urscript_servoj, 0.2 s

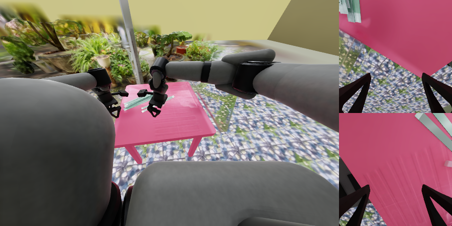R joints -75 1 -69 -81 59 75 -15, 458 128 113, 5 16 -99, 96 -28 1, 89. L joints -49 73 -46 -111 4 69 -71, 450 383 102, -4 4 -100, -70 -71 0, 89. Torso joints 280. Base. Camera 67 62 500, 69 -1 -73, 0 -100 1
servoj([-1.3045, 0.0171, -1.2099, -1.4123, 1.0353, 1.3034, -0.2634]) # right
rq_move(3) # right
servoj([-0.8485, 1.2778, -0.8052, -1.9353, 0.0655, 1.2037, -1.2306]) # left
rq_move(3) # left
set_torso([0.280])
set_base([0.000, 0.000, 0.0000])

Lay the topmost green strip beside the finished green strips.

set_base([0.010, -0.001, -0.0039])
